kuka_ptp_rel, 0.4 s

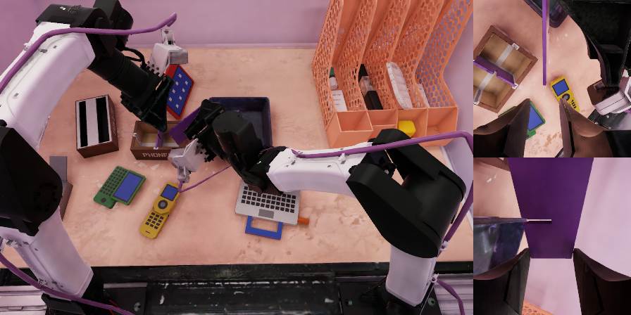R joints 50 115 64 30 10 -94, 406 75 132, 73 58 -36, 19 32 93, 47. L joints -10 111 106 -75 30 34, 358 179 174, 5 -50 -86, -73 -61 31, 34. Camera -24 18 701, 48 -1 -88, -1 -100 0

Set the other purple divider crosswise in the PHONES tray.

R: PTP_REL {A1 0.68, A2 1.10, A3 -1.02, A4 0.91, A5 -0.23, A6 -0.49}
R: GRIP(0.8)
L: PTP_REL {A1 0.00, A2 0.00, A3 0.00, A4 0.00, A5 -0.07, A6 0.00}
L: GRIP(34.2)
